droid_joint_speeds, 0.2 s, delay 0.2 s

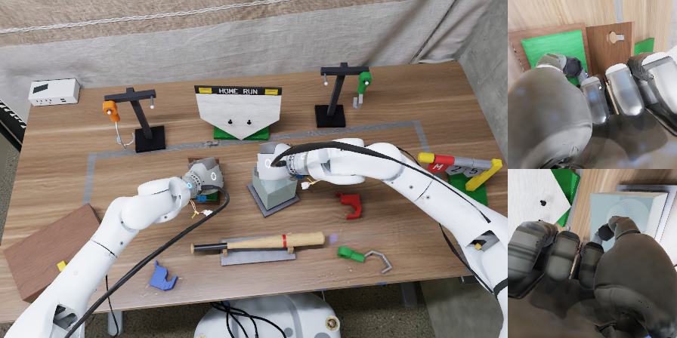R joints -7 -45 -55 -102 -60 38 36, 575 -47 145, 50 -24 -83, -43 -90 0, 17, tips -46 -147 237, -45 -173 238, -21 -138 141, 0 -139 138, 20 -145 131. L joints 16 46 55 -90 83 -32 -17, 615 151 33, 49 35 -80, 58 -82 0, 23, tips -50 146 234, -50 178 235, -21 140 139, 0 142 135, 20 148 127. Camera 115 69 1030, 47 -6 -88, -13 -99 0

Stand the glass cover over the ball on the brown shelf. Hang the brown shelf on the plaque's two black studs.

[0.11, -0.05, 0.10, -0.08, 0.25, 0.06, 0.14, 1.00, 0.000, 0.000, 0.000, 0.000, 0.000, 0.000, 0.000, 0.000, 0.000, 0.000, 0.000, 0.000, 0.000, 0.000, 0.000, 0.00, 0.00, 0.00, 0.00, 0.00, 0.00, 0.00, 1.00, 0.000, 0.000, 0.000, 0.000, 0.000, 0.000, 0.000, 0.000, 0.000, 0.000, 0.000, 0.000, 0.000, 0.000, 0.000]
